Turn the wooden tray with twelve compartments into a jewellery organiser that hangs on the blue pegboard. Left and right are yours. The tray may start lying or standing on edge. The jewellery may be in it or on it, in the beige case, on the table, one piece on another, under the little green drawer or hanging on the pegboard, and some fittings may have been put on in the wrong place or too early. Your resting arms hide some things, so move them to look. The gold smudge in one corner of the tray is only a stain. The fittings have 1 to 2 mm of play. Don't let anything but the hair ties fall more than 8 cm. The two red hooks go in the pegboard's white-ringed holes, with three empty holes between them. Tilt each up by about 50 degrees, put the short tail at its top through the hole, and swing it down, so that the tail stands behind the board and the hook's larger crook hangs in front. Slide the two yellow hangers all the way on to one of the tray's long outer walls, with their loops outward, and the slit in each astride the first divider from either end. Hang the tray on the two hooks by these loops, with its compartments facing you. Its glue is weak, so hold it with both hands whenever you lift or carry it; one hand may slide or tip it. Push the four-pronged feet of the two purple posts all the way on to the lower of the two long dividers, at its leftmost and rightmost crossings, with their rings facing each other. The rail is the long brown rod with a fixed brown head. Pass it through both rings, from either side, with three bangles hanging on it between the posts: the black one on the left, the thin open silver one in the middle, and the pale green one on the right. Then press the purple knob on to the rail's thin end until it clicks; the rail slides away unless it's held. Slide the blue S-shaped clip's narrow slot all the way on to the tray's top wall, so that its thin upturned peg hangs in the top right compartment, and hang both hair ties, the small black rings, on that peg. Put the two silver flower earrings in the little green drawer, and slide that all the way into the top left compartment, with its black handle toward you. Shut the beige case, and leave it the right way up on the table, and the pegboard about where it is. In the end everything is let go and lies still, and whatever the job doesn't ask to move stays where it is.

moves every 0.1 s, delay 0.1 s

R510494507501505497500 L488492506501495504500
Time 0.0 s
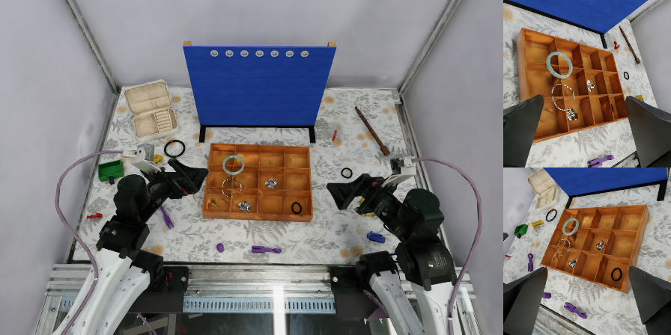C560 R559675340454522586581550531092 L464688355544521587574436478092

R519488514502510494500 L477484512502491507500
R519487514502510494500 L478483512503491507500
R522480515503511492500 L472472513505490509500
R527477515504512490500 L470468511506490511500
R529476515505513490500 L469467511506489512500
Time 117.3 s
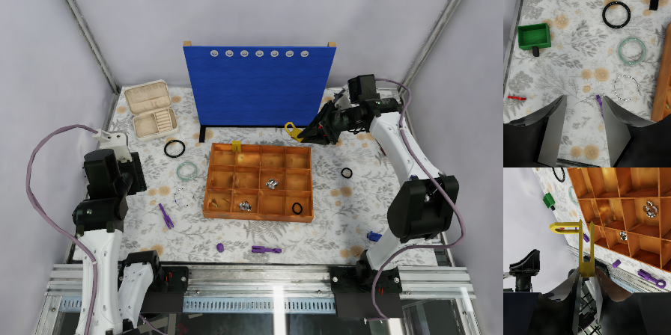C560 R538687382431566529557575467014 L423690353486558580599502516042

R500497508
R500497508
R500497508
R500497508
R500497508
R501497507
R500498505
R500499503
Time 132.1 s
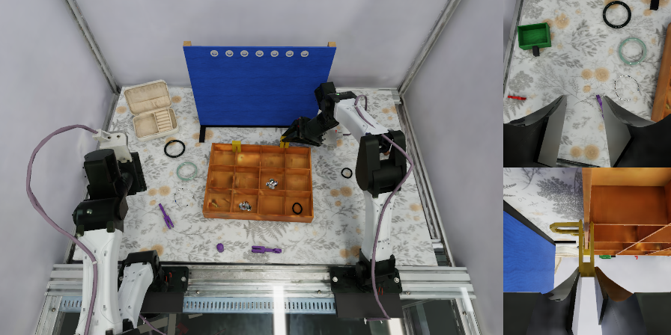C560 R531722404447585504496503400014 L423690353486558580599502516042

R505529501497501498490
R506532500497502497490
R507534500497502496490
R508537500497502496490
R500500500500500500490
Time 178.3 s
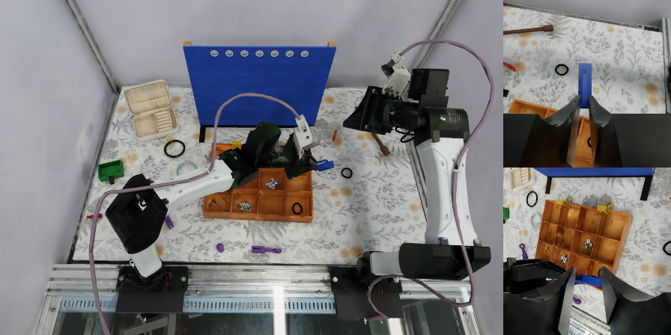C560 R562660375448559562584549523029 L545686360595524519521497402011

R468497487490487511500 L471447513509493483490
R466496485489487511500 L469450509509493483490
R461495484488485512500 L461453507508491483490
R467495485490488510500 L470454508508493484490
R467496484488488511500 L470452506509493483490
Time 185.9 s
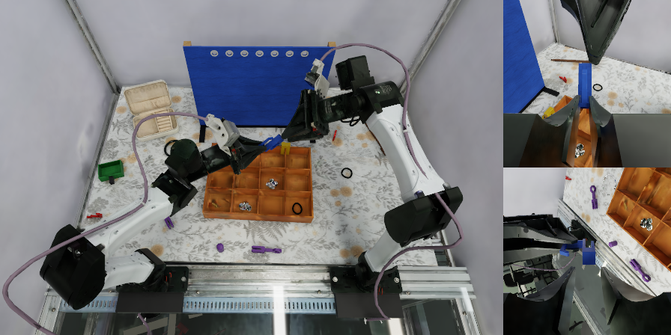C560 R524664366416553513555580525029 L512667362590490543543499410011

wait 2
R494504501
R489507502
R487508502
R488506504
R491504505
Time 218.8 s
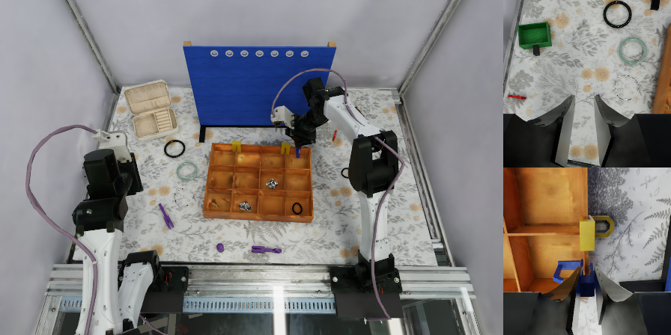C560 R541729403452588504505498600014 L423690353485559580599502517023

R500517498
R501517498
R500517498
R500519498
R501520498
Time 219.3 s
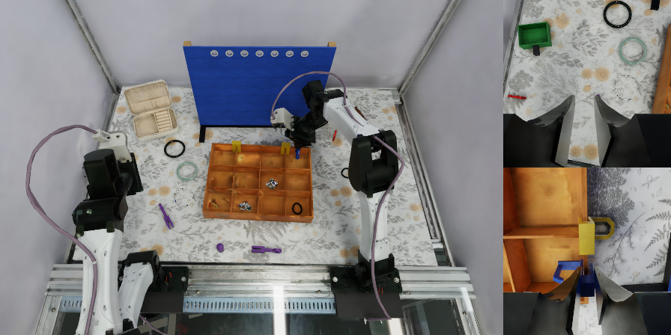C560 R541731403452588504505498600014 L423690353485559580599502517023

R501520498
R501521498
R501522498
R501523498
R501524498
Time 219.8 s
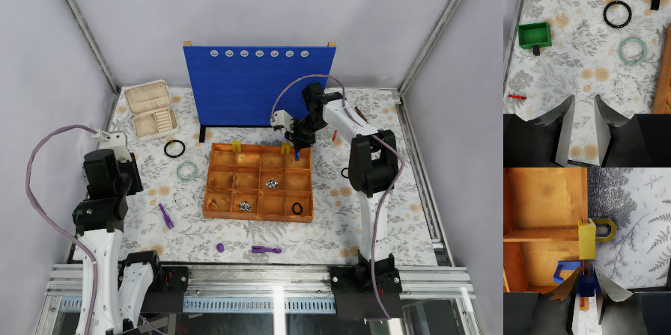C560 R541734403452588505505498600014 L423690353485559580599502517023

R501524498
R501522498
R501520498
R501520498
R501519498
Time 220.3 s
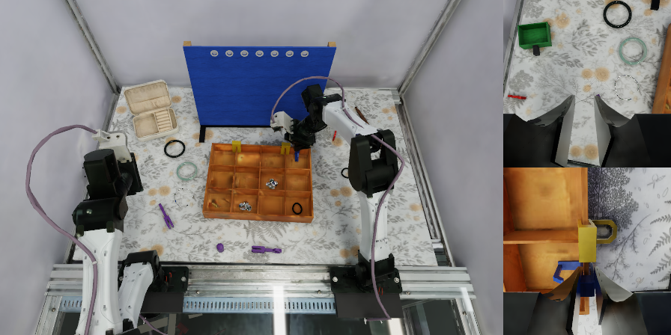C560 R541735403452587505505497600014 L423690353485559580599502517023

R501519498
R501519498
R501519498
R501519498
R501511498
R501502498499500500490
R501503498499500500534
R501503498499500500534
R501503498499500500529
R501503496
R501504495
R501504495
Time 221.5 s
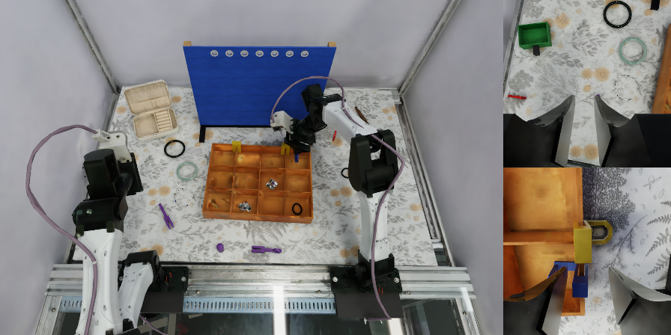C560 R540735404451587506505496600047 L423690353485559580599502517023

R501504495
R504495495
R506487495
R504470489
R503454485
R494444471
R486437458500501500500
R481442450
R481454449501502500500
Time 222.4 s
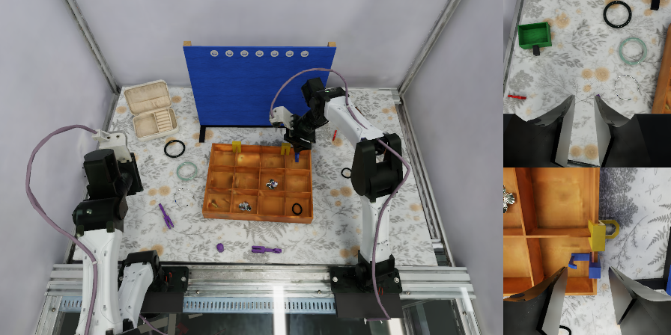C560 R536719396451587505503496600047 L423690353485559580599502517023

R488470454499503499500
R494482457498504499500
R495484459499505499500
R495483460501505499500
R494481461503505500500
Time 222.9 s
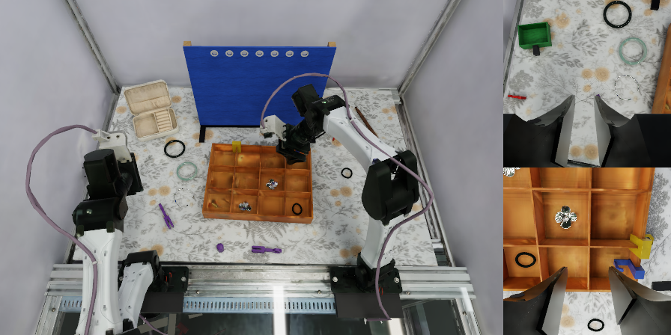C560 R530711376450586501503500600047 L423690353485559580599502517023

R495482462504505500500
R497486463504505500500
R499490463504505501500
R500494463504505501500
R501495464504505501500
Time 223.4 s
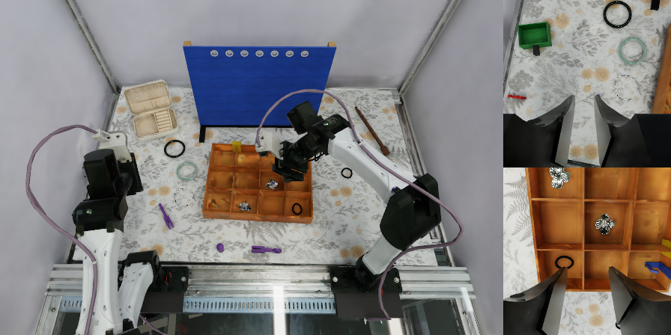C560 R527707358448585502503499600047 L423690353485559580599502517023

R502497465504506502500
R502500465504506502500
R504504466503506502500
R505507467503506503500
R505509468503506504500
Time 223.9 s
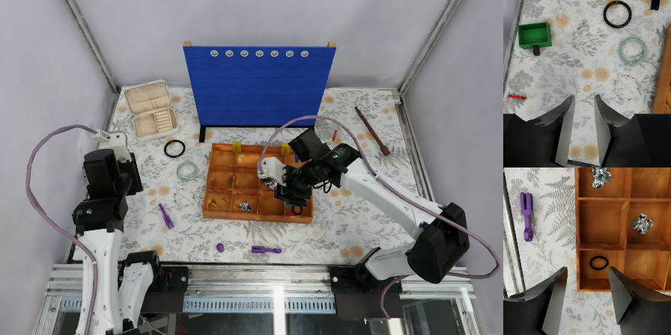C560 R527708340445584502504499600047 L423690353485559580599502517023

R505512469503506504500
R505514471503506504500
R504517473503506505500
R505520475502506505500
R503524479502506505500
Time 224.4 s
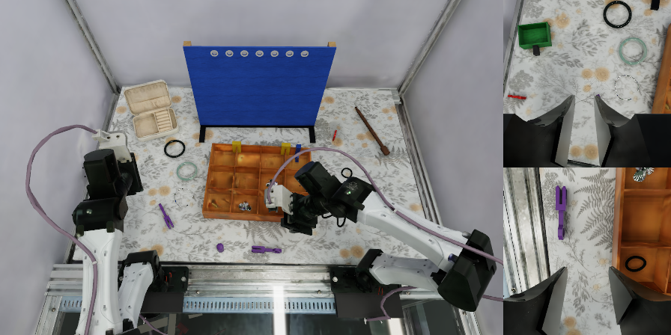C560 R530715323441581501504501600047 L423690353485559580599502517023

R501523484502507505500
R499521490503507505500
R498517495503507504500
R496509501504506504500
R495508505504506504500
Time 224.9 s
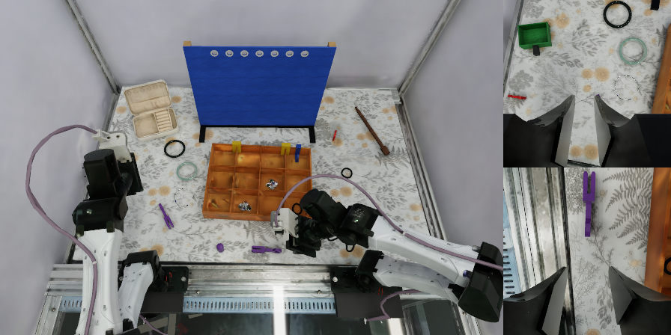C560 R532724313439579500505504600047 L423690353485559580599502517023

R494509507504505503500
R495510506504505502500
R495509506504504502500
R495508507504504502500
R496508508504504502500
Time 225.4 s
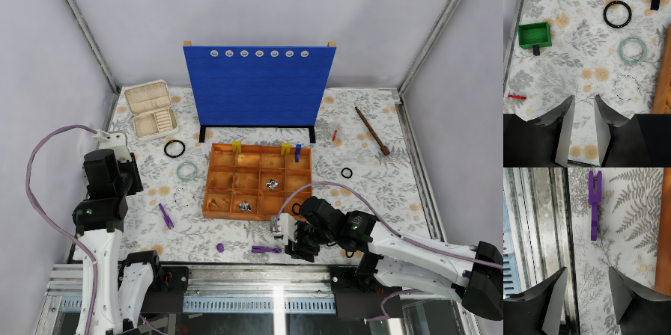C560 R531728312437578501506504600047 L423690353485559580599502517023

R496508507504504502500
R496506507504504502500
R497504508504504502500
R497501510504504501500
R497500510504504501500
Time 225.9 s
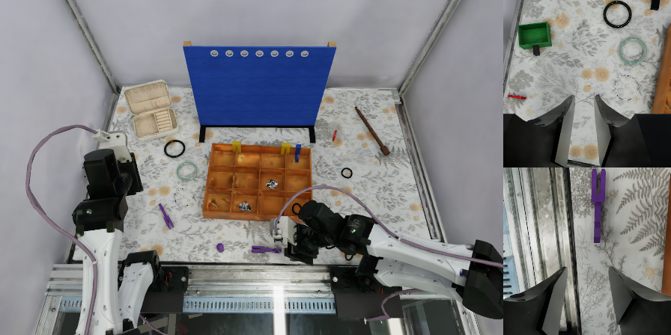C560 R531730311437577501506505600047 L423690353485559580599502517023

R498499510504504501500
R498500510504504501500
R498500509504504501500
R498500509504504501500
R499500509504504500500
R499500509504504500500
R499500509504504500500
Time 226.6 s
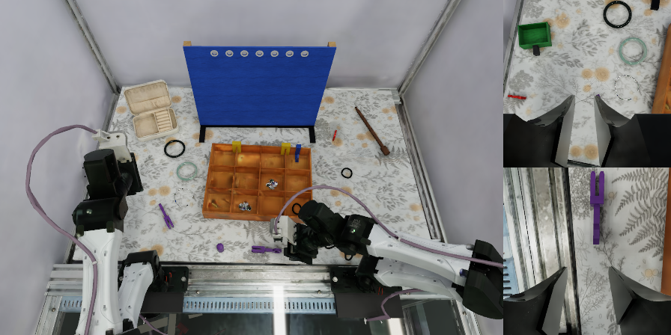C560 R531730311436577501507504600047 L423690353485559580599502517023

R499500509504504500500
R499500509504503500500
R499500509504503501500
R499500509504503501500
R499500509504503501500
R499500509504503501500
R499500509504503501500
R499500508504503500500
R499500506503503500500
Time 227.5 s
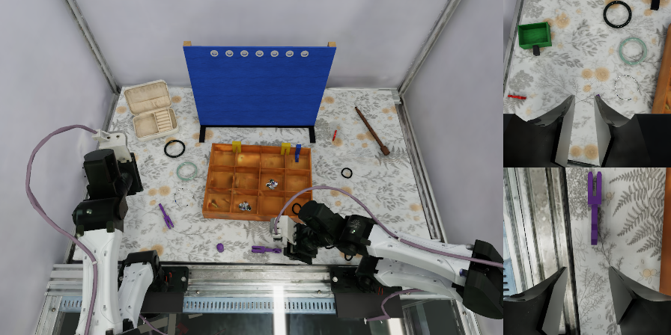C560 R530730312436577503508502600047 L423690353485559580599502517023

R499500505
R500500503
hold
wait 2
R495507501
R491514501
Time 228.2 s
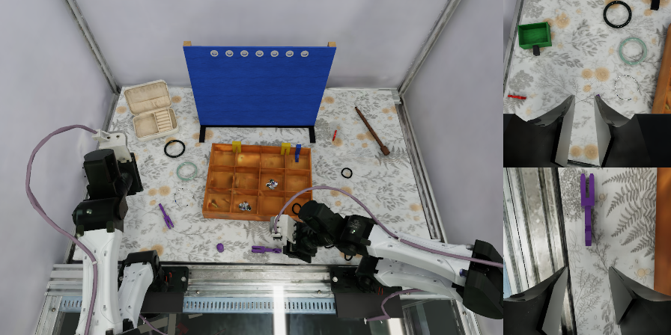C560 R530730314436577506510501600047 L423690353485559580599502517023

R487520500500500500500
R486520500
R485514502
R486507503501500503500
R487505503501500503500
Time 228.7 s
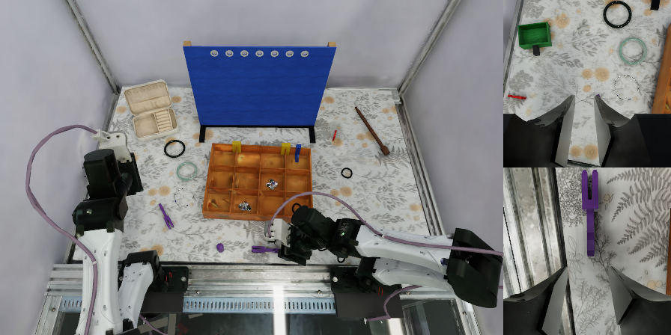C560 R527738313437578505510501600047 L423690353485559580599502517023

R489506502
R490507500
R492508500
R493507500
R493507500
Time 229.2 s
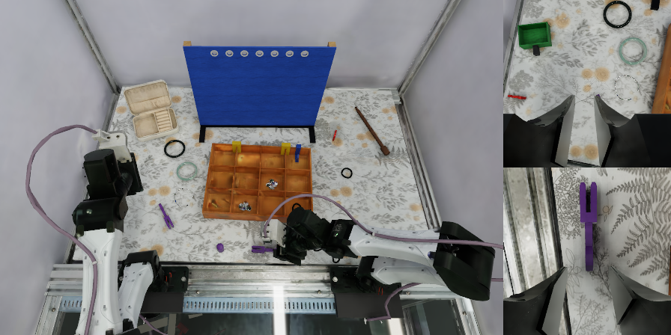C560 R524740314436577505510501600047 L423690353485559580599502517023

R494506500
R495504500
R497502500
R498501499
R499502499
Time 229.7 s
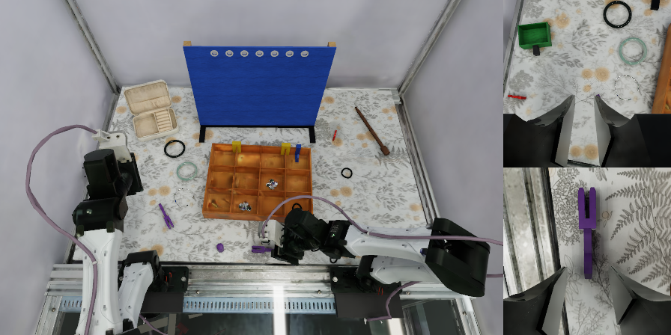C560 R523741314436576506510501600047 L423690353485559580599502517023

R499502499
R500502498
R500502498
R500502498
R500502498
R500502498
R500502499
R500502499
hold
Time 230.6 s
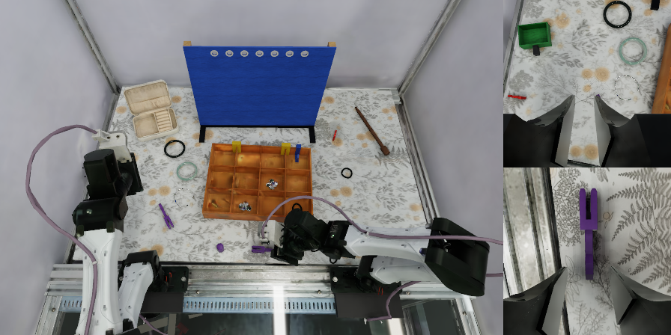C560 R523741314436577505509501600047 L423690353485559580599502517023

hold
hold
R500500500500500500460
R500500500500500500460
R500500500500500500466
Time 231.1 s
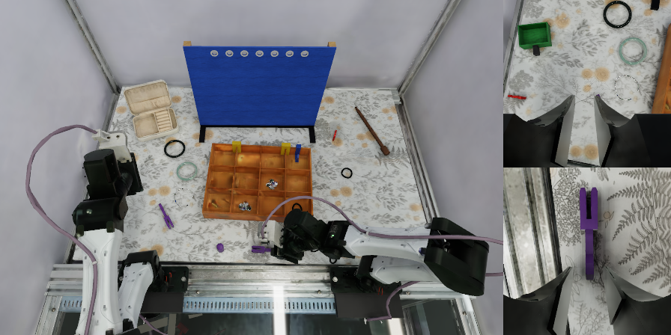C560 R523741314436577506510501600008 L423690353485559580599502517023

R500500500500500500493
R500500500500500500493
R500500500500500500494
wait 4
R500491500
R499481501
R496468507505497496494
R491456514510494493494
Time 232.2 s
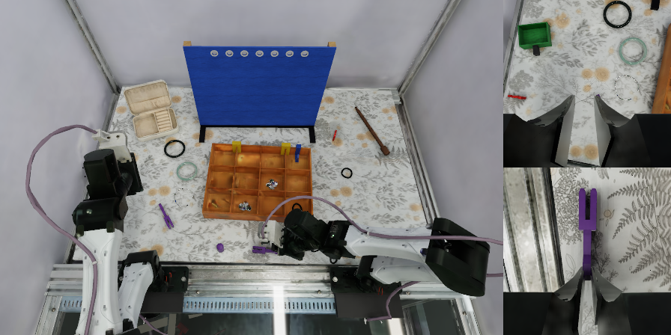C560 R523740314437578505510501600008 L423690353485559580599502517023

R488454520515491489494
R493463521518488484494
R501477520518487479494
R505484520519487477494
R504483521519486477494
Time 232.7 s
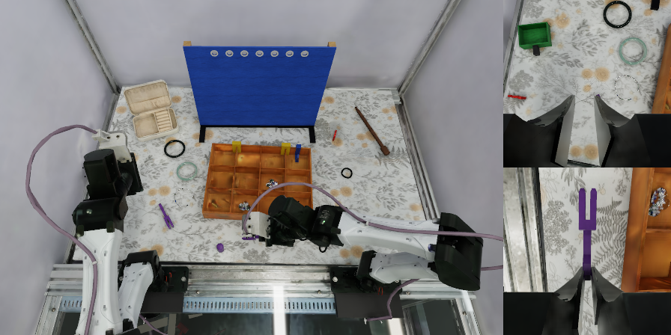C560 R516725321445583513497482598008 L423690353485559580599502517023

R501480522519485478494
R499479522519485479494
R499479521519484479494
R500480520518484478494
R499480520518483477494
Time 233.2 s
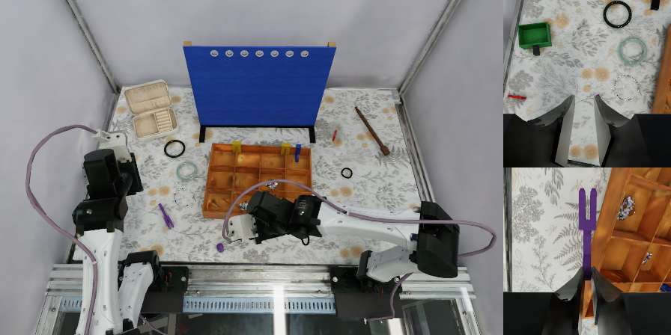C560 R511718328460589523474465590008 L423690353485559580599502517023

R498480520517483477494
R498480518517483477494
R497480517517483477494
R497480517517483477494
R496480517516483477494
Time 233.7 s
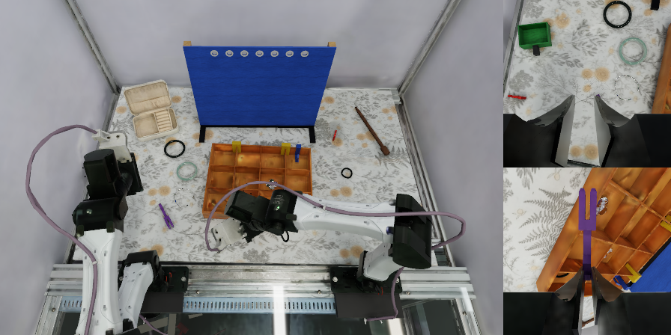C560 R506713334474591534449458575008 L423690353485559580599502517023

R496480517516483476494
R496480516516483476494
R495480515515482475494
R495481514515482475494
R495481514515482474494
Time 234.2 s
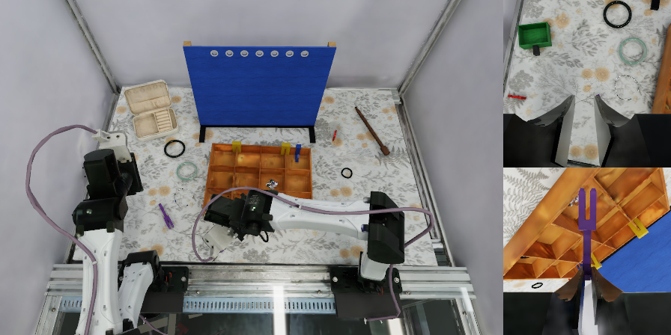C560 R499708338486588545427460556008 L423690353485559580599502517023

R494482514515482474494
R494482513515483473494
R493482513515483473494
R493483513515483473494
R493484513514483472494
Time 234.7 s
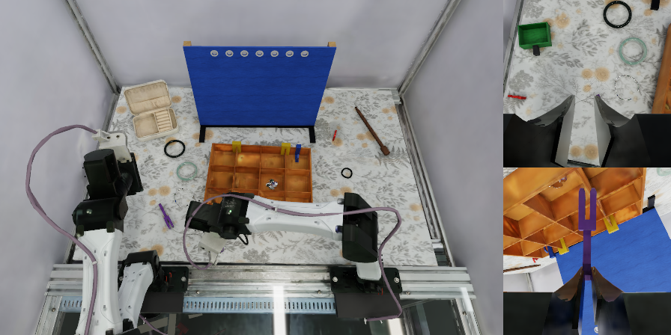C560 R492705342496583556410473534008 L423690353485559580599502517023

R493485513514483472494
R492490516514483472494
R493494518514482471494
R498500523511486476494
R502503525508491482494
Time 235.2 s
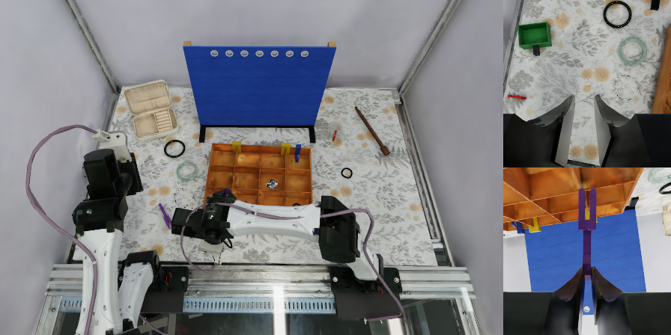C560 R486706346505575566401494514008 L423690353485559580599502517023

R505502526506495488494
R507503525505497491494
R509506523505498492494
R509506519504499492494
R508504516503499493494
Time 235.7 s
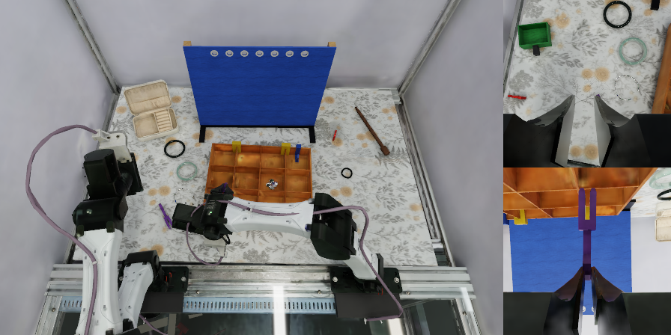C560 R485710351505573568400499509008 L423690353485559580599502517023

R507501516503499494494
R509503516503500494494
R510504516503500493494
R510503514503500493494
R509501512503500493494
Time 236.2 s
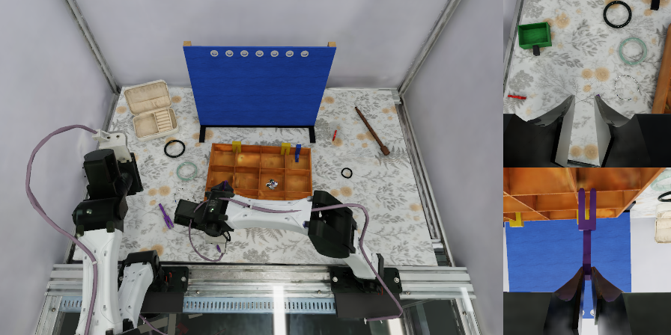C560 R485711354504572569400498508008 L423690353485559580599502517023

R510500510502500493494
R510499508502500493494
R511499508502500493494
R511499508502501493494
R511499508502501493494
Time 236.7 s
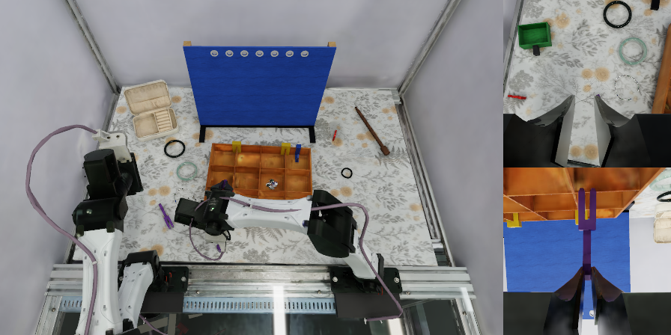C560 R484712355504572569400498507008 L423690353485559580599502517023

R511498508502501493494
R511498508502501493494
R511498508502501493494
R511498508502501493494
R511498508502501493494
R510498507502501494494
R508498504502500495494
R504498501501500497494
R502499500
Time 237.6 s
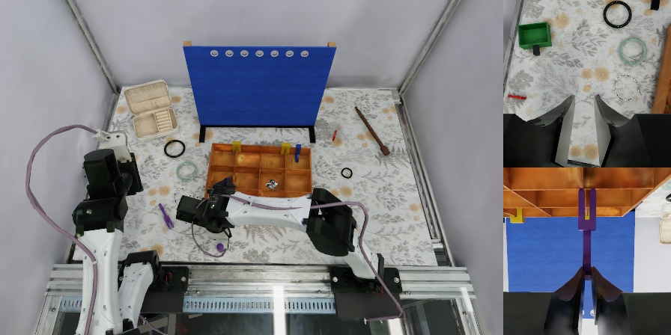C560 R486711357507571570400502509008 L423690353485559580599502517023

R502499499
R502499499
R502499499
R501499499
hold
R502499499
R501499499
R501499499
R502499499
R501499499
R502500502
R503501505
R504502507
R505503509501500500494
R504504509
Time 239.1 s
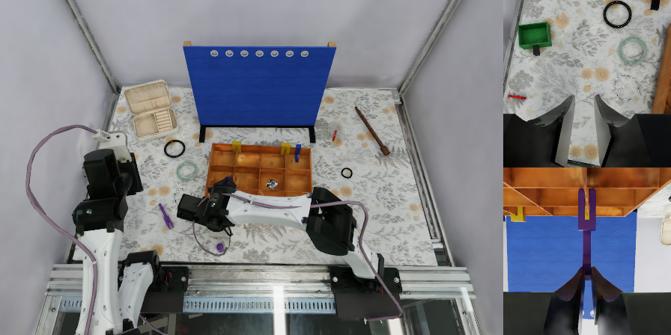C560 R488712359509571570400504509007 L423690353485559580599502517023

R502502506
R499497503502499503494
R498495501501499503494
R498495500
R499495499
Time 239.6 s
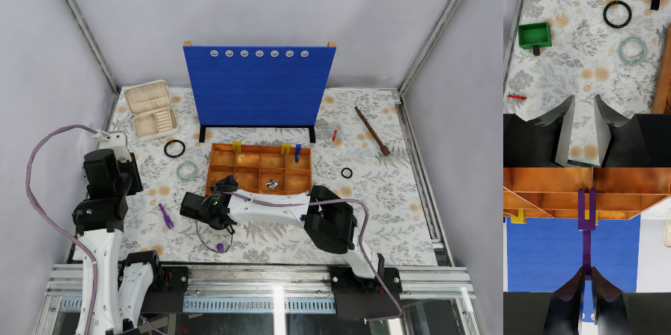C560 R488714360510570571401504509007 L423690353485559580599502517023

R499495499
R499495499
R499495499
R499495499
R499495499
R499495499
R499495499
R499495499
R499495499
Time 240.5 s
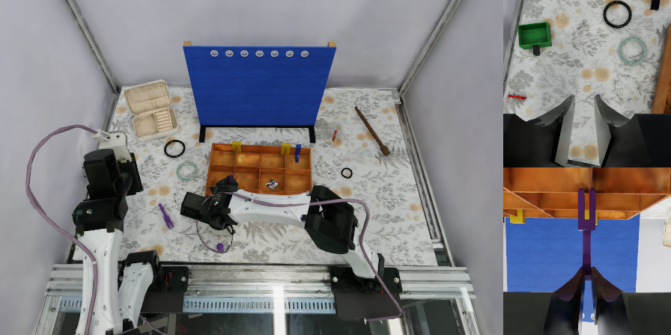C560 R488714360509570571400504509007 L423690353485559580599502517023

R500496499
R500497499
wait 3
R500500500
R500501501500500501494
hold
hold
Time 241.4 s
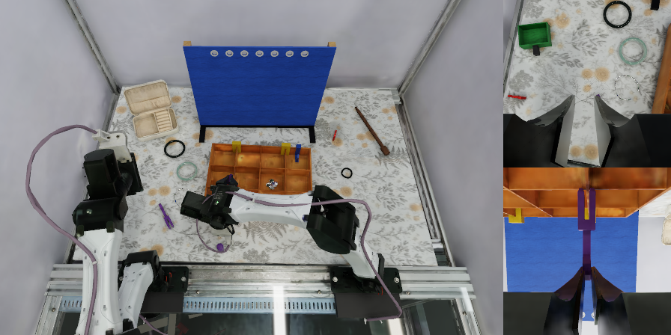C560 R488713360507570571400502508007 L423690353485559580599502517023

hold
hold
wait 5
R500502503
R501504505
R500504506
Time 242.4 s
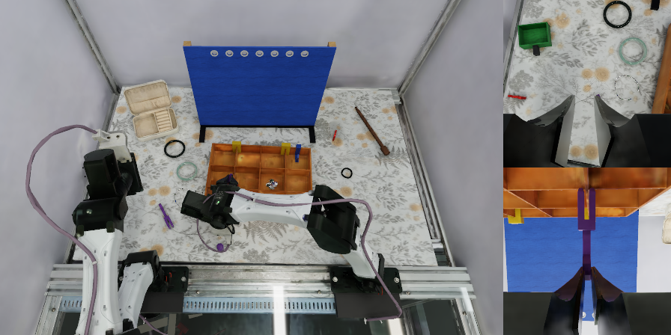C560 R488713361507570571400501509007 L423690353485559580599502517023

R500505507
R499506507
R499507507
R499509504
R498510502
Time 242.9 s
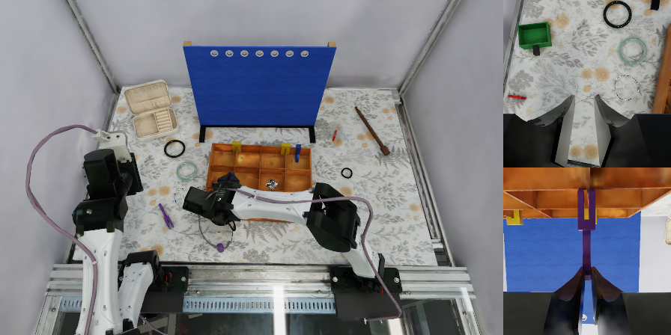C560 R489714364507570571400501509007 L423690353485559580599502517023

R499513500
R499515499
R499518499
R499521499
R499521499
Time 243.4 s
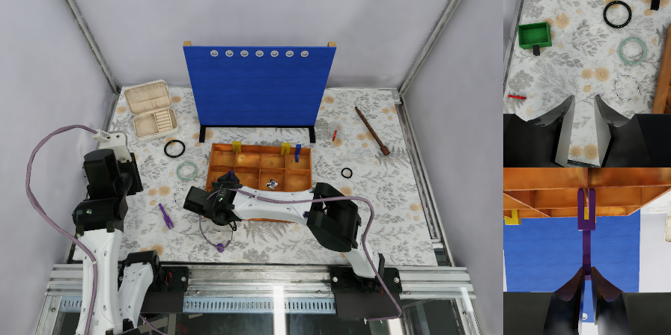C560 R489714364506569573400499509007 L423690353485559580599502517023

R499524498
R499526497497499498494
R498524496497499497494
R498525496497499497494
R497525496497499497494
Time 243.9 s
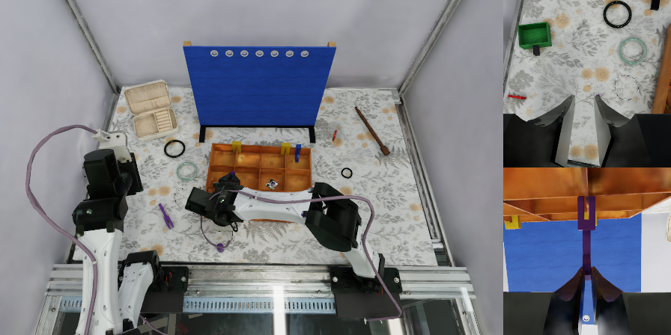C560 R489716365505568573400498509007 L423690353485559580599502517023

R497525496497499497494
R497527496497499497494
R497529496497499496494
R498528496497499496494
R498530496497499496494
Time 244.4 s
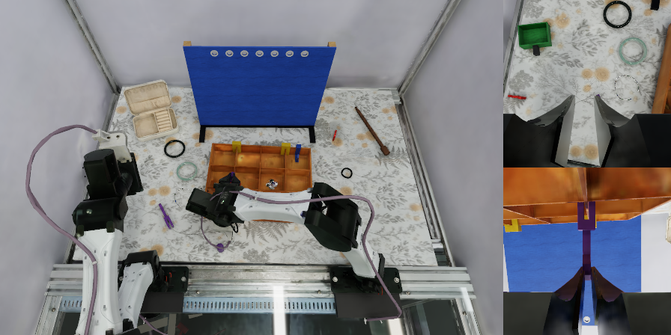C560 R489718365505568573400497509007 L423690353485559580599502517023

R498532496497499496494
R498531496497499496494
R497529496497499495494
R498526497497499495494
R498524497498499495494
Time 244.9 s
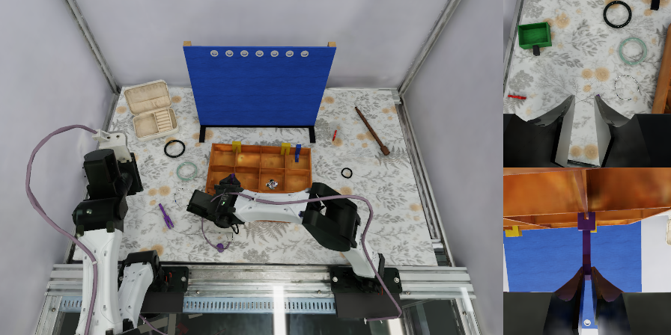C560 R489720365504568573400497509007 L423690353485559580599502517023

R498523497498499496494
R498522496498499496494
R498522497498500496494
R498521497498500496494
R498521497498500495494
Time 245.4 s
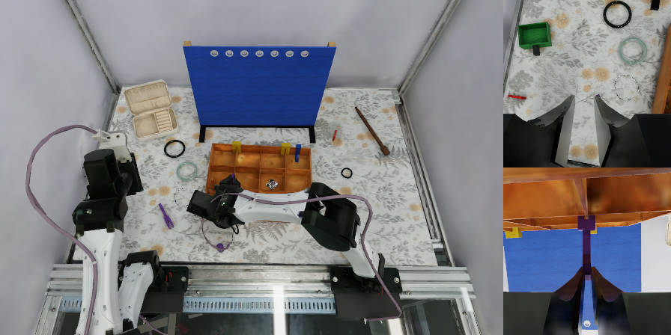C560 R489721365504568573400497509007 L423690353485559580599502517023

R498521497498499495494
R498521497498499495494
R498520497498499496494
R498520497498500496494
R498520497498500496494
R498520497498500496494
R498520497498499496494
R498520497498499496494
R498518497498499496494
R499517497498499496494
R499517497498500496494
R499517497498500496494
R499517497498499496494
R499517497498499496494
R499517497497499496494
R499517497498500496494
R499517497498500496494
R499510498499500498494
R499502499500500499494
R500486499
R500469500500500500494
R498458486499500499494
